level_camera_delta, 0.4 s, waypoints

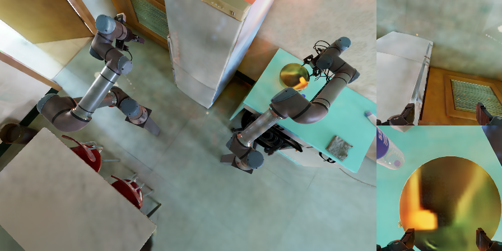R 868 1180 646, -2 100 0, -47 -1 88, 87. L -315 936 722, 18 88 44, -92 0 38, 88. Camera 1366, 0 98 20, 100 0 0

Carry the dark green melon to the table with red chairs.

R601541526498535501501
